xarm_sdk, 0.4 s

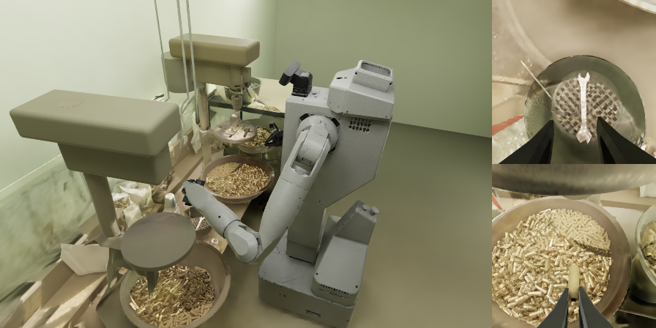R 322 -266 339, 80 24 -55, 25 -97 -6, 9. L 550 163 157, 18 -43 -89, -98 -15 -13, 38. Camera -145 1185 1240, 31 -76 -56, -93 -38 0
right.set_servo_cartesian([322.1, -266.0, 338.5, -173.9, -56.4, 9.4])
right.set_gripper_position(83)
left.set_servo_cartesian([550.2, 163.0, 157.5, -172.0, -26.5, -84.9])
left.set_gripper_position(357)

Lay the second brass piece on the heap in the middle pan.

right.set_servo_cartesian([320.7, -261.9, 287.0, -175.9, -54.3, 11.2])
right.set_gripper_position(0)
